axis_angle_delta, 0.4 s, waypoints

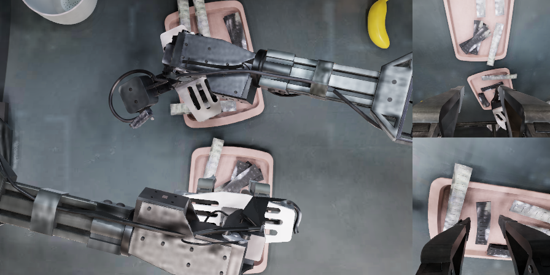R 130 30 38, 1 -1 -100, 91 41 0, 35. L -44 -26 181, 27 -2 -96, 8 100 0, 46. Camera -8 -11 854, 5 3 -100, 2 -100 -3

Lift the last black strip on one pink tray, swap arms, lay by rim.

right position: 0.0 0.0 -2.4; rotation: 0.42 0.54 0.73 0.2; gripper: 3.4
left position: 0.0 0.0 0.0; gripper: 4.6
